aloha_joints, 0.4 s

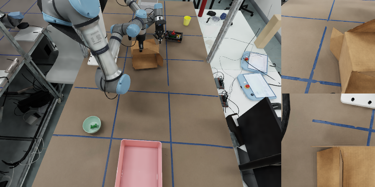R joints 29 -55 116 -108 112 -119, 350 -113 186, -2 4 -100, -15 99 4, 4. L joints -41 -125 -75 -162 -122 -6, 519 77 130, 12 -70 -71, -99 -16 0, 0. Camera 413 -1115 1010, -4 57 -82, 100 6 0
[-0.708, -2.175, -1.311, -2.820, -2.135, -0.112, 0.00, 0.507, -0.957, 2.028, -1.892, 1.958, -2.069, 0.04]

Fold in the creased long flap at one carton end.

[-0.651, -2.116, -1.390, -2.801, -2.079, -0.111, 0.00, 0.507, -0.957, 2.028, -1.892, 1.958, -2.069, 0.00]
